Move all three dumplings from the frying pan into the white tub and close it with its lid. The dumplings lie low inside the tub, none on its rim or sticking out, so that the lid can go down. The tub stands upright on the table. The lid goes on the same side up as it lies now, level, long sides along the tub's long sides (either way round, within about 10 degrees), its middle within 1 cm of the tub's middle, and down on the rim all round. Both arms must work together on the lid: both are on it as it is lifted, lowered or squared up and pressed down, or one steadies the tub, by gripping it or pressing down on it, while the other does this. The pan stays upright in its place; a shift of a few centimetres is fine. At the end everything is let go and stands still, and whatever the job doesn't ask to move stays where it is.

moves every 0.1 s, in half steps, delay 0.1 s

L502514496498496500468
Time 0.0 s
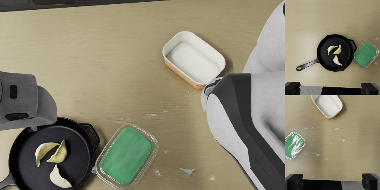C566 R549666317501600498599499514078e563578205 L438664306500600500599500514078e452578192

L507528495498492498468
L513560489496482496483
L517582488494474495500
L522610482490466495507
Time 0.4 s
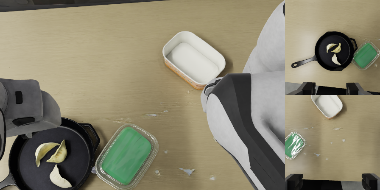C566 R549666317501600498599499514078e563578205 L440674303503600497597498526049e452577196

L526620483490462495500
L528628479488462495500
L528628479488462497500
L524610484490466497500
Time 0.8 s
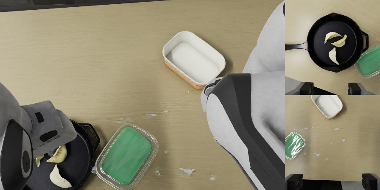C566 R549666317501600498599499514078e563578205 L446700298509599490585498553044e451573213

L521594488492470497500
L515562491494480497500
L513542493496488500500
L508516501
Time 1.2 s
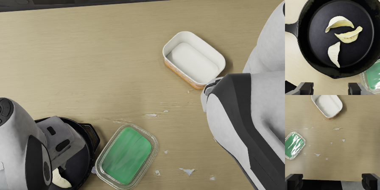C566 R549666317501600498599499514078e563578205 L449715295512598487576500565044e450572231

L504506502
hold
hold
hold
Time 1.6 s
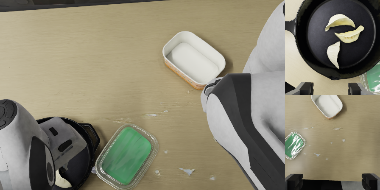C566 R549666317501600498599499514078e563578205 L449715296511598487575500566044e450572235

L498512504504498502508
L495524510507498507508
L490550517515498514505
L485566525518496518500
L488568519514496516500
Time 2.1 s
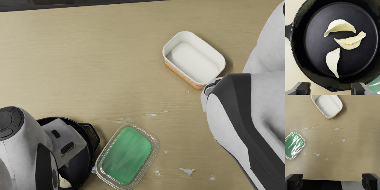C566 R549666317501600498599499514078e563578205 L447723299504600496574500568052e449575245

L493560511509498509500
L497548508
L500548502
L500546500
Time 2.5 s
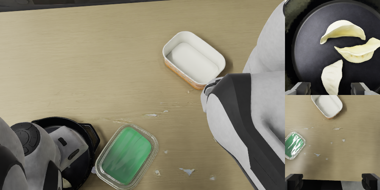C566 R549666317501600498599499514078e563578205 L446735300500600500573500568052e448582263

L502538504
L500520504500500500495
L500508502500500500495
L500498502500500500495
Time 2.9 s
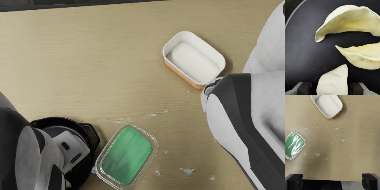C566 R549666317501600498599499514078e563578205 L446740300500600500573500568042e448587272

L500498500500500500495
L500498500500500500495
L500498500500500500495
L500500500500500500495
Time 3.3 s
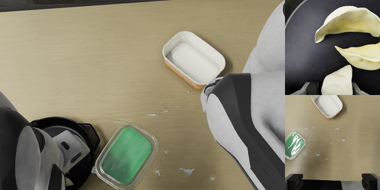C566 R549666317501600498599499514078e563578205 L446740300500600500573500568032e448587271

L500500498500500500495
L500500498500500500495
L500500500500500500495
L500500502500500500495
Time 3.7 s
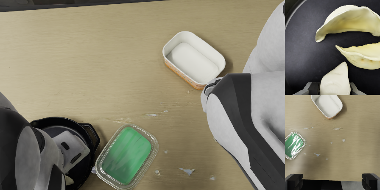C566 R549666317501600498599499514078e563578205 L446740300500600500573500568024e448587271

L500500502500500500495
L500500500500500500495
L500486500498500498495
L500470500498500498508
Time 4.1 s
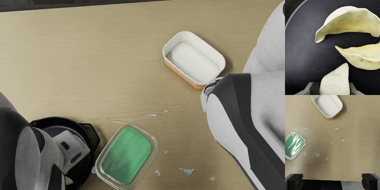C566 R549666317501600498599499514078e563578205 L446739300500600500573500569024e447584267

L500434500496502496500
L500410496495502493500
L519402512493510493500
L535412528494518495500
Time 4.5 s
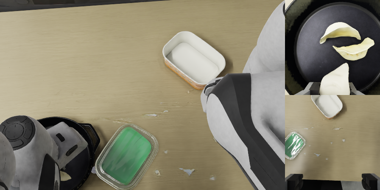C566 R549666317501600498599499514078e563578205 L446723301503600497575500566024e448577253

L581454557496532496500
L597488572500542496500
L602510583502544498500
L600512585502544500500
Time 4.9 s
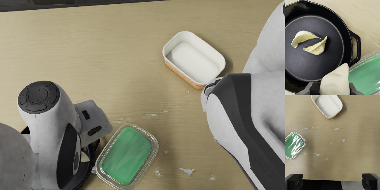C566 R549666317501600498599499514078e563578205 L465717314504600496591498542024e452575248

L600506585504546500500
L604506585502546500500
L602508585502546500500
L600508585502546502500
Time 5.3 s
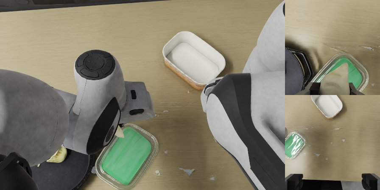C566 R549666317501600498599499514078e563578205 L489718334503600497600497504024e455583264

L602508585502546502500
L602508585502546500500
L602508587502546500500
L600508587502546502500
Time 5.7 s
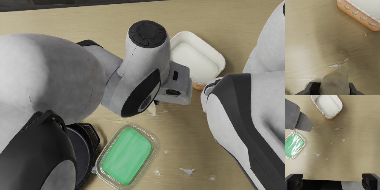C566 R549666317501600498599499514078e563578205 L508719349503600499596497473024e459591276

L602508585502546504500
L604508587502546502500
L589508577502542502500
L575508568500536502500
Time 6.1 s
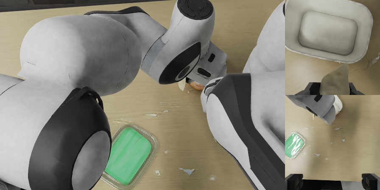C566 R549666317501600498599499514078e563578205 L529720365501600500582499442024e466604286

L551506548500524502500
L537504534500514502500
L512504515502506500500
L501504506
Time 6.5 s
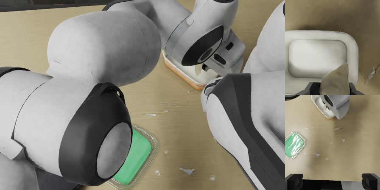C566 R549666317501600498599499514078e563578205 L537720372500600500574500433024e470612291

L496504500
L496502500
hold
hold
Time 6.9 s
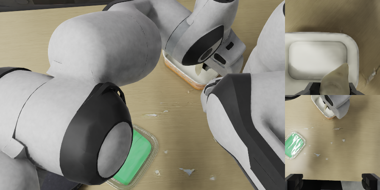C566 R549666317501600498599499514078e563578205 L537720372500600500574500433024e470612291

hold
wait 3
L507508507
L515518512
L526534521500502502500
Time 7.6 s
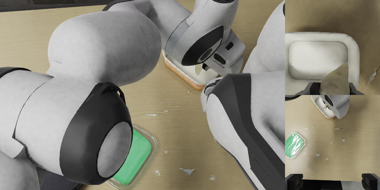C566 R549666317501600498599499514078e563578205 L538722373501600500574500433024e471615292

L532544525
L522546520
L509542511
L498542504
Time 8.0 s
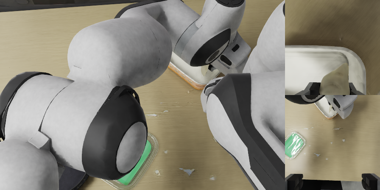C566 R549666317501600498599499514078e563578205 L542731376499600500573500432024e475623295

L502540504
L504538502
L504532502
L497516506500502500514
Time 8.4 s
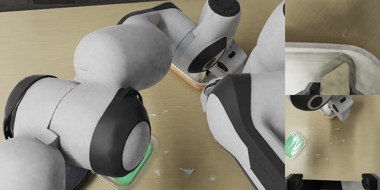C566 R549666317501600498599499514078e563578205 L542738376500600500573500432024e476627296

L495508510500502500513
L495502508500500500510
L500502504
hold
